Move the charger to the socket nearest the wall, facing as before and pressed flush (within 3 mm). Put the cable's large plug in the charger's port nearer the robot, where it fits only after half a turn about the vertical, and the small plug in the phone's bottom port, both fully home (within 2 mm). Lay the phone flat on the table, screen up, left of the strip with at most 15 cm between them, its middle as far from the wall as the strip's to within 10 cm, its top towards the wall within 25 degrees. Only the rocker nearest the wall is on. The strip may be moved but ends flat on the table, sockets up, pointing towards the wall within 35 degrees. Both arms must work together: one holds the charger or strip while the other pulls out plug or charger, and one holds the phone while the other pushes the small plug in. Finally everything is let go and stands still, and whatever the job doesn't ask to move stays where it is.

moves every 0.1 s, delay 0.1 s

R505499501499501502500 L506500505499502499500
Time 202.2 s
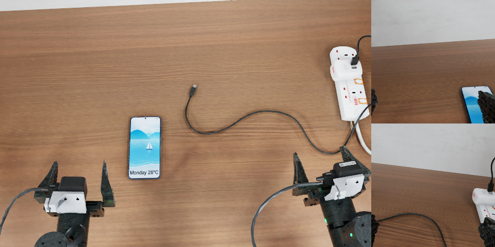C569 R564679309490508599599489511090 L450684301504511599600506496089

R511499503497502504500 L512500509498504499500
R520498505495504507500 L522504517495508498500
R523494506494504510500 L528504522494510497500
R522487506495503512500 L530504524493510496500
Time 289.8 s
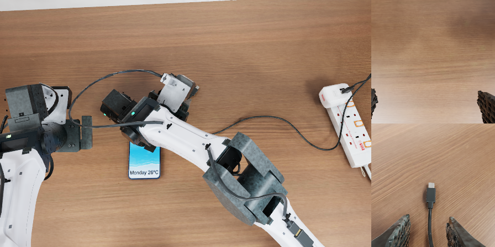C569 R501713356551557565581494441031 L437700324504590544600496499089

R516514519501506496500
R515514520501506497500
R514515519502506497500
R514513514501505497500
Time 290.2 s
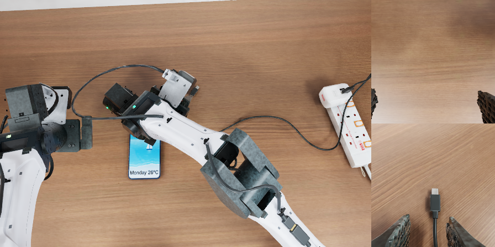C569 R502716360553557563579494438031 L437700324504590544600496499089

R513513512501504497500
R511512511502504497500
R512513511501504497500
R512513510501503497500
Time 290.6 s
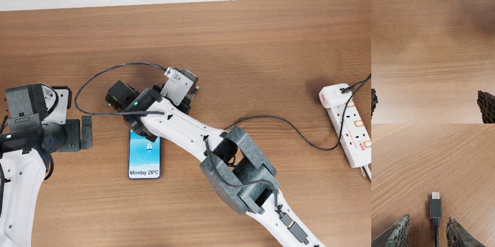C569 R503719362555557562577494437031 L437700324504590544600496499089

R512513508501503497500
R511514506500503497500
R510514505500502497500
R510514505499502497500
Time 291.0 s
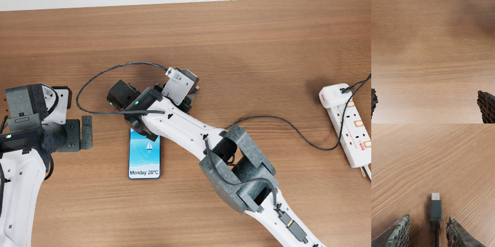C569 R504720362555557561577494436031 L437700324504590544600496499089

R510513504499502497500
R511513504499502497500
R511513504499502497500
R511513504499502496500
R511513503499502496500
R511513504499502496469
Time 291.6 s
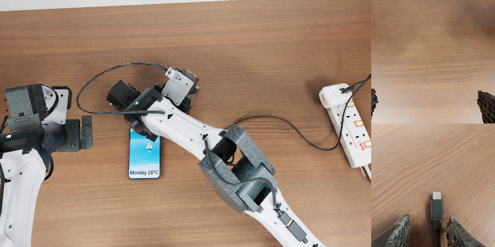C569 R504720362555557561577494436031 L437700324504590544600496499089

R511513504499502496469
R511513504499502496490
R511512504499502496500
R511512504499502497500
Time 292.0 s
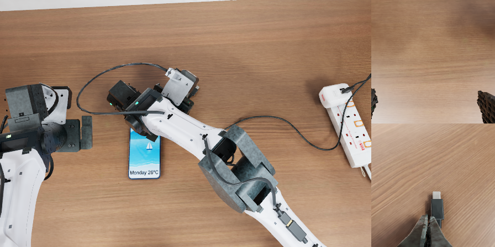C569 R504721362555557561577494436000 L437700324504590544600496499089

R509509504499502497500
R508508503499502498500
R507508503
R507508503
R507508503
R507508503
R507508503
R507508503
R507508503
R507508503
R506508503
